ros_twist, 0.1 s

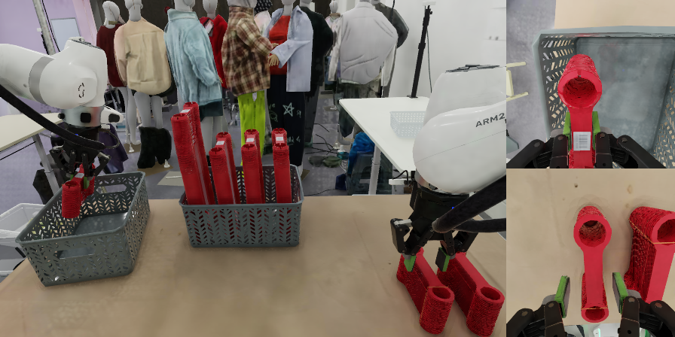R 400 -327 95, 0 0 -100, -2 -100 0, 47. L 647 442 163, -4 31 -95, 15 -94 -31, 20. Camera -40 -44 507, 90 5 -42, 3 -100 -5

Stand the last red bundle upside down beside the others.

right_twist: {linear: {x: 0.000, y: 0.080, z: 0.188}, angular: {x: 0.57, y: -0.05, z: 0.03}}
right_gripper: {position: 0.048}
left_twist: {linear: {x: -0.028, y: -0.057, z: 0.258}, angular: {x: -0.19, y: -0.01, z: -0.01}}
left_gripper: {position: 0.000}
